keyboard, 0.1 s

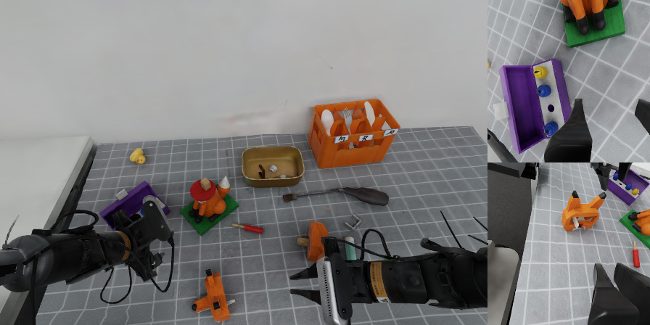R 77 509 154, -77 62 14, -2 -25 97, 14. L -219 554 260, 9 88 47, 51 36 -78, 60. Camera 616, -3 75 66, 100 3 0

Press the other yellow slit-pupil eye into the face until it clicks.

L> d1 r1 w9 k1 q2 x15
